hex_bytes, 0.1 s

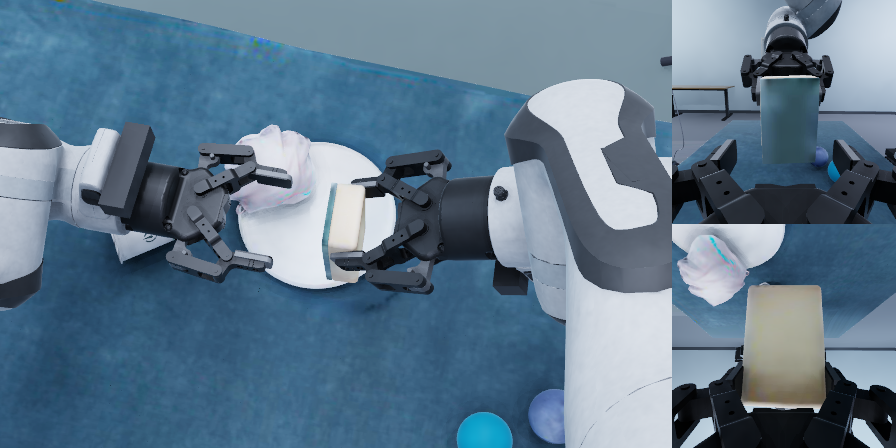R 16 748 293, -85 50 15, -18 0 -98, 63. L -62 788 313, 98 -2 -20, -20 -1 -98, 85. Camera 1003, 0 93 37, 100 0 0

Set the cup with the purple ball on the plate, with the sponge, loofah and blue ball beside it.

800800800800800800B9F802805828800800800000
